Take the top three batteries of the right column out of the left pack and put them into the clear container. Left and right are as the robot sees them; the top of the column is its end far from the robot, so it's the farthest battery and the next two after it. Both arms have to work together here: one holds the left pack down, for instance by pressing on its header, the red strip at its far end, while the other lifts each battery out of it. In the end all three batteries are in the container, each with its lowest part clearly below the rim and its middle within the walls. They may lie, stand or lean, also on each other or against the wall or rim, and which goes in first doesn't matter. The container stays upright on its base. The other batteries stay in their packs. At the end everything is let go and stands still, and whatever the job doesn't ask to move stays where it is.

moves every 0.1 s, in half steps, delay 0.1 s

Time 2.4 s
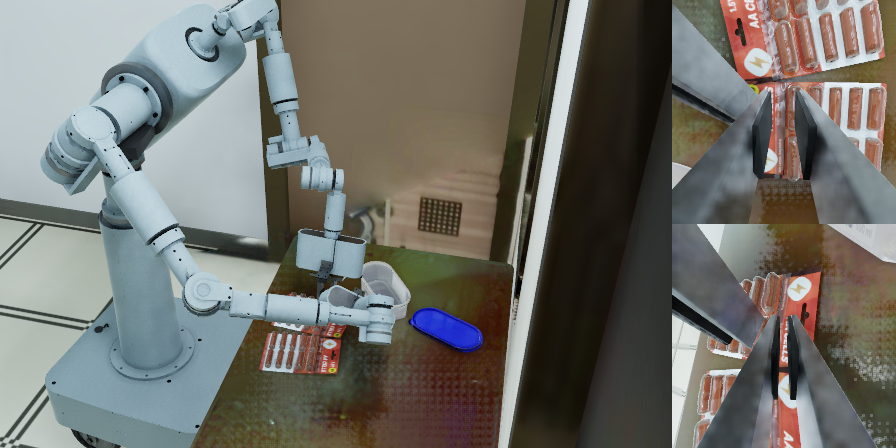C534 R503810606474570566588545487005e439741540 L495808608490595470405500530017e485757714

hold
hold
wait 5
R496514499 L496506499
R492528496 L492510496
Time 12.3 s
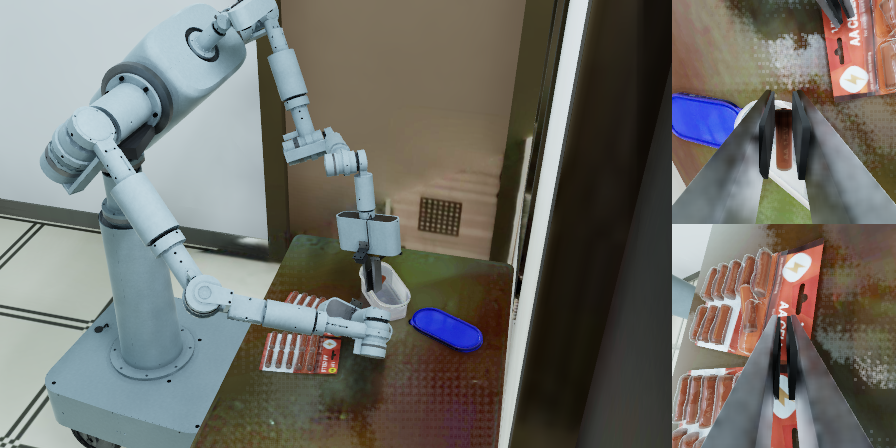C534 R502817606474569567588546487004e438743542 L529799620514595473420527554013e495754720

L536498512502506493490
L517500506
L504500501
hold
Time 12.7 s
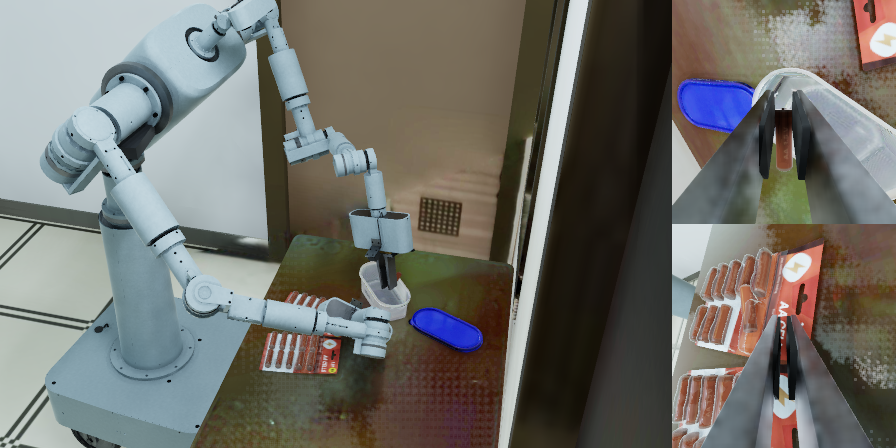C534 R502817606474569567588546487004e438743542 L534800622516595474423528557013e495754721

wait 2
L500516500
L500532500
L501552502
L500572500
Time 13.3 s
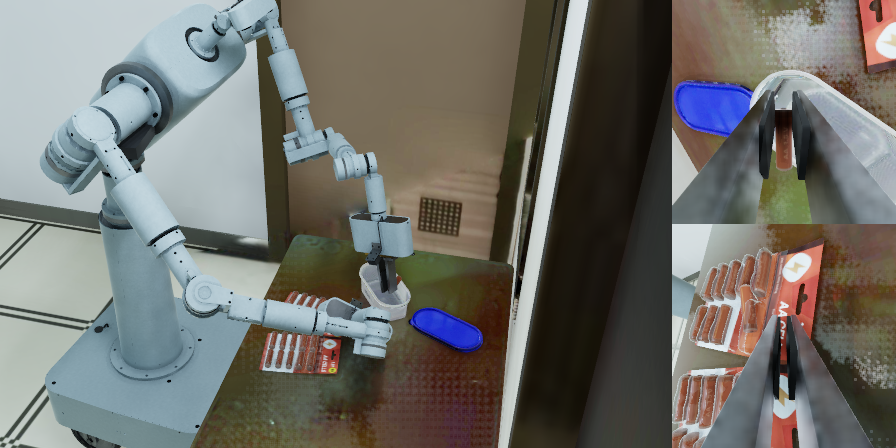C534 R502817606474569567588546487004e438743542 L534805621516595473423529556013e494756721

L500560500e476518505
L499540503e479516501
L497528503500498500514
L500520500500500500506
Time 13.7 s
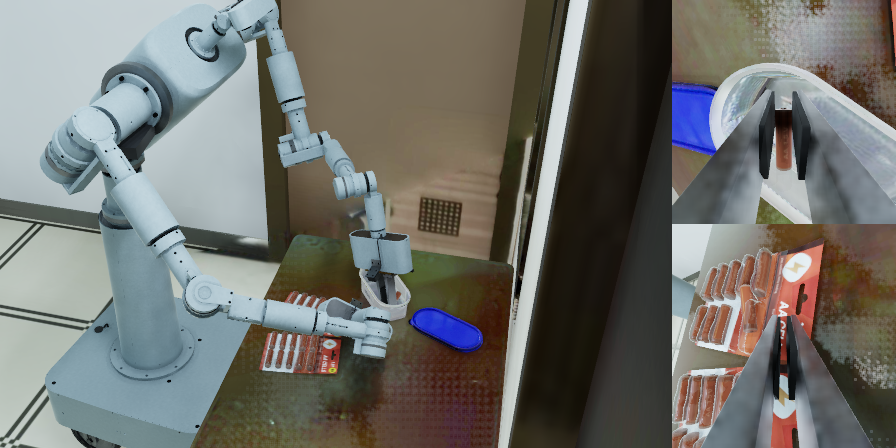C534 R502817606474569567588546487004e438743542 L534815622516595474423529557020e491758722

L500510500
hold
hold
hold
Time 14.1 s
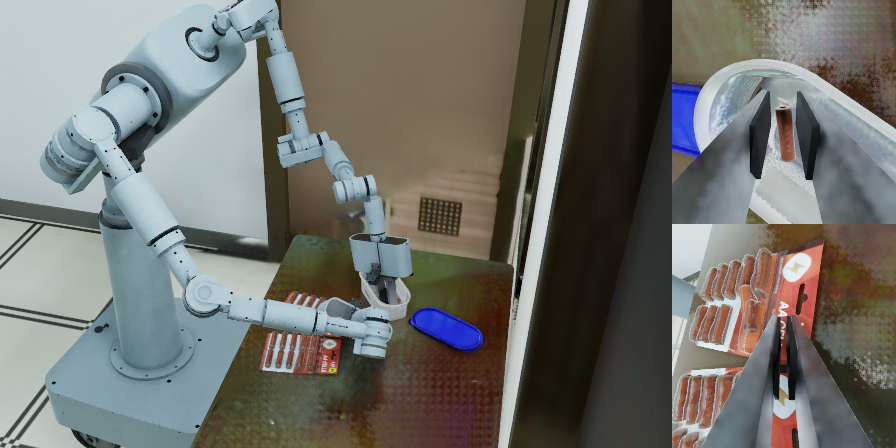C534 R502817606474569567588546487004e438743542 L535817622516595474423529557019e491758722

hold
L500484500
L500466500
L495428498498496501500
L486396497499494503500
L436436483500470517500
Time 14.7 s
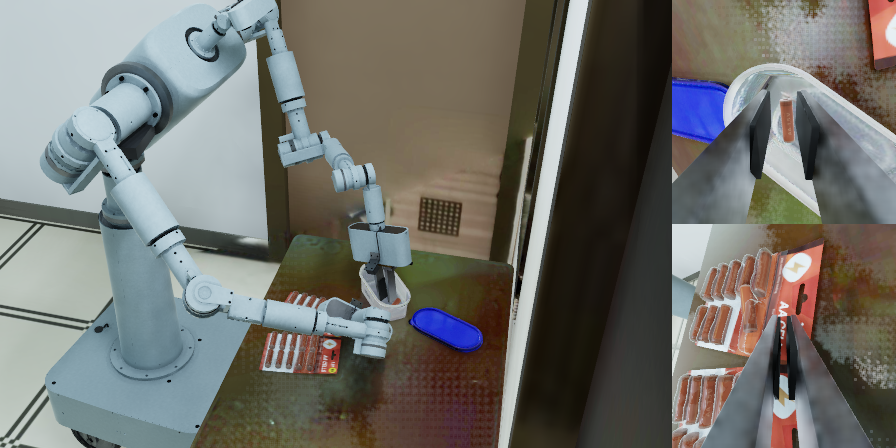C534 R502817606474569567588546487004e438743542 L533804622515596475421527555019e490757719

L392484472500446530500
L371502468499446532504
L376508471500448530500
L397514476502462523500
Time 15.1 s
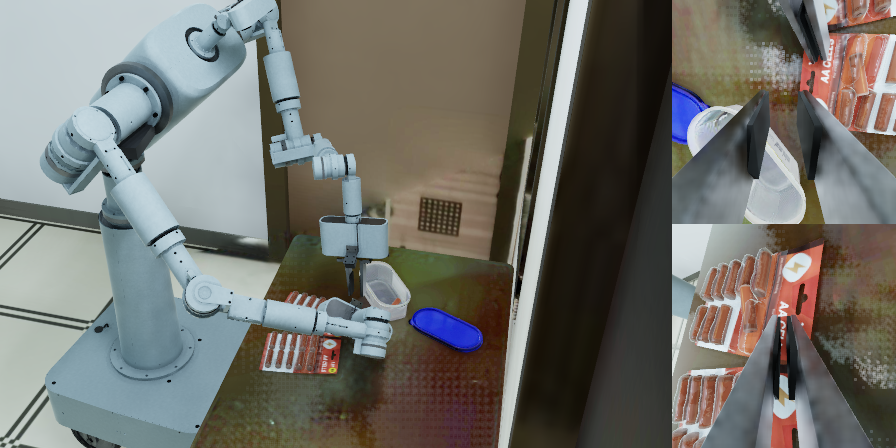C534 R502817606474569567588546487004e438743542 L507802616502598478401506516023e487755713

L417518482501476515500
L445518488500488506500
L470514494
L487520498
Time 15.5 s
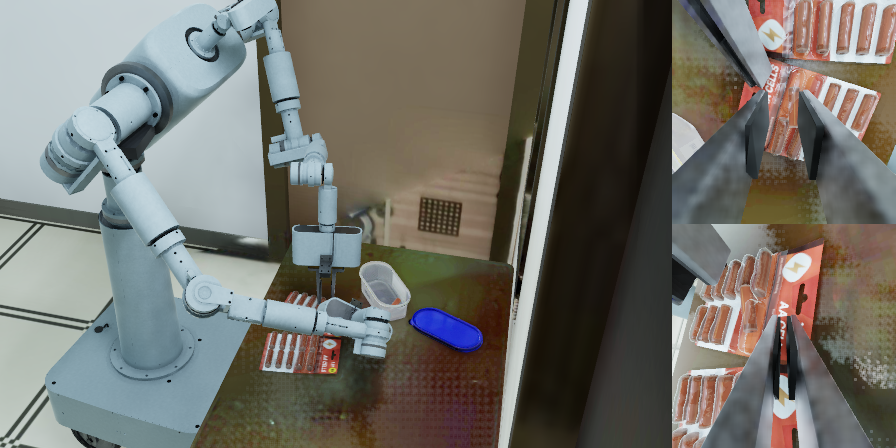C534 R502817606474569567588546487004e438743542 L495805613498598479400499505023e486755712

L496526501
L497528503
L497528503
L496524501
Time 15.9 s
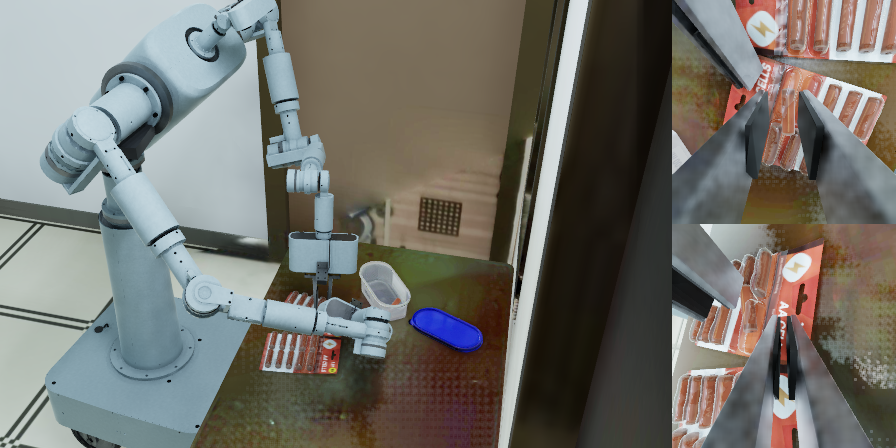C534 R502817606474569567588546487004e438743542 L494811613498598479400499505023e484757713

L494522502e479512501
L497512503e480510499
L498504501
hold
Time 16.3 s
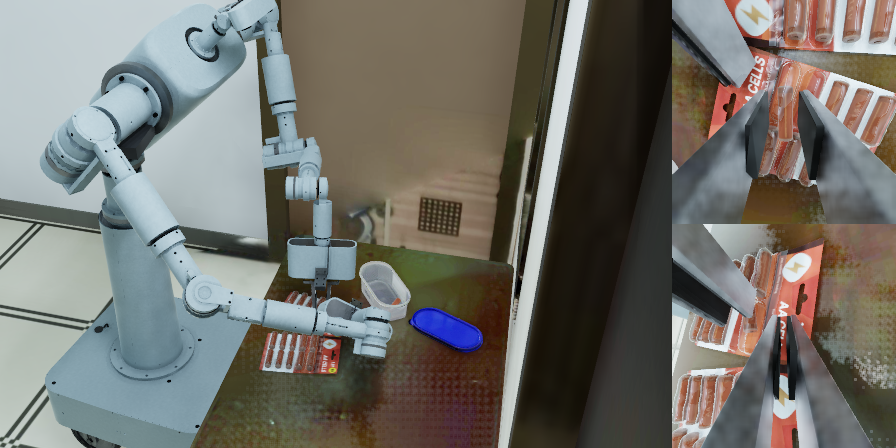C534 R502817606474569567588546487004e438743542 L493813613498598479400499505023e482758714

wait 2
L498508501
L496516501
L496518501
L498516501
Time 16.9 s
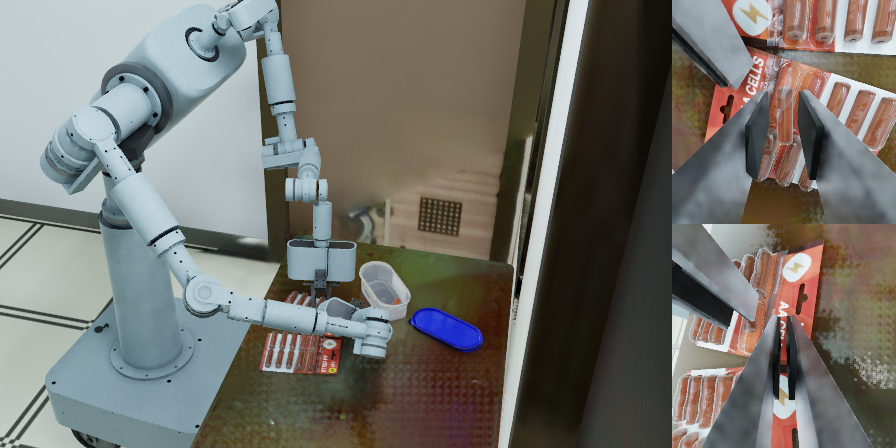C534 R502817606474569567588546487004e438743542 L493815613498598479400499505023e482759714

L501514502
L501512502
L500508500500498500485
L500502500500498500485
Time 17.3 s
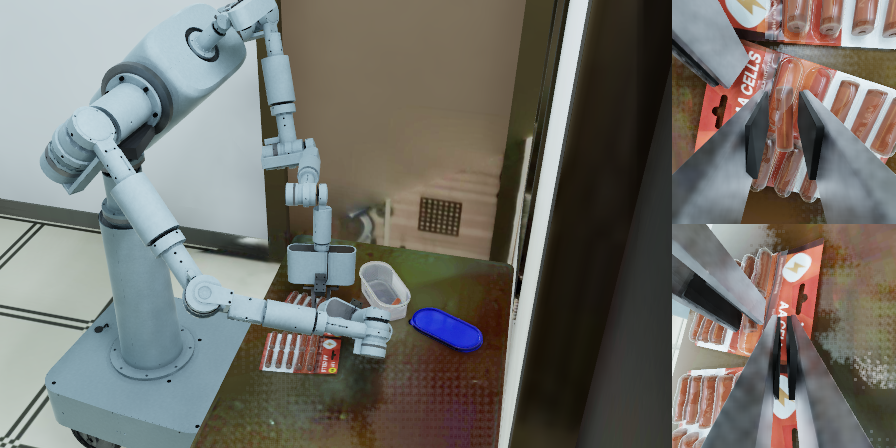C534 R502817606474569567588546487004e438743542 L493818613498598479400499505013e481759715

L500500500500500500495
L500500500500500500495
L500500500500500500495
L501490496
L502478493
L500466494
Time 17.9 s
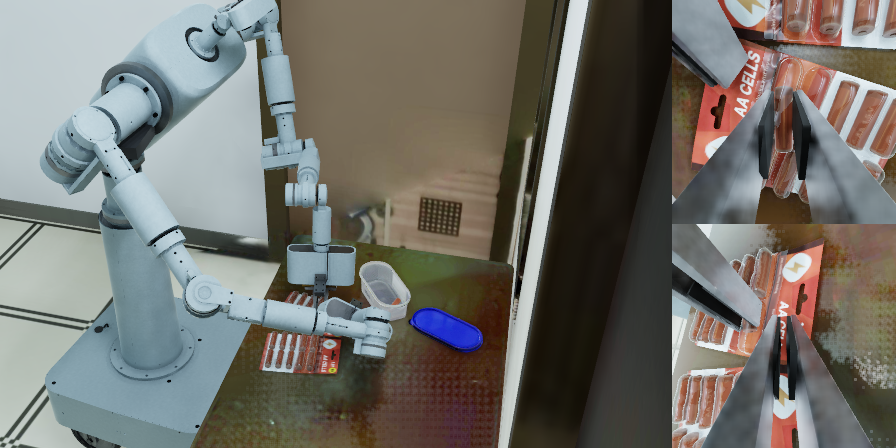C534 R502817606474569567588546487004e438743542 L493817613498598479400499504013e482758714

L501460497
L521444511499504498490
L539432526501508497490
L575448543503524490490e526492512
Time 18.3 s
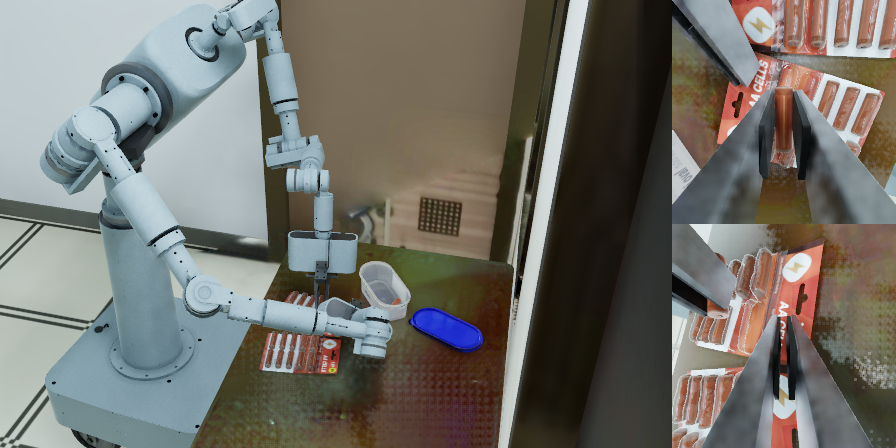C534 R502817606474569567588546487004e438743542 L496805616498598480400500508013e487756715

L602468556505542485490e534494524
L607486561506546483490
L611494557506550481490
L595498550507542485490e511504519
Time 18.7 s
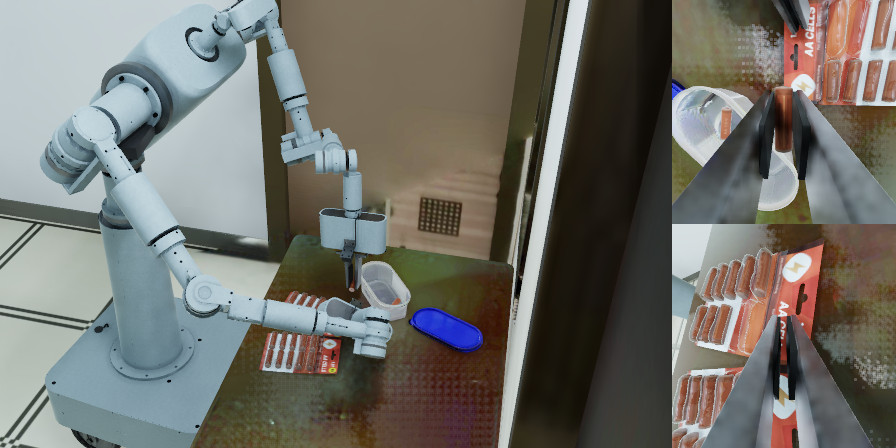C534 R502817606474569567588546487004e438743542 L519801628505598483411512544013e494754720

L572500540506532487490e502506512
L546500526504520492490
L530500517501512497490
L513500506499506498490
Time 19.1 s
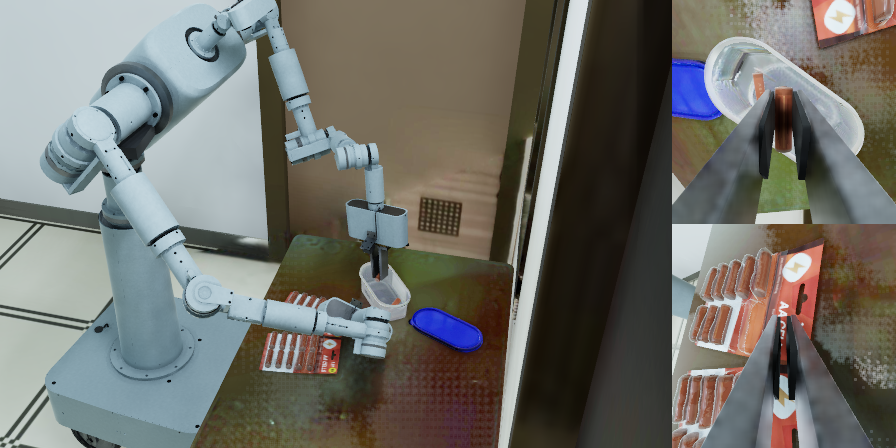C534 R502817606474569567588546487004e438743542 L530801634508599485421516559013e496755722

hold
hold
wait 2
L500514500
L500530500
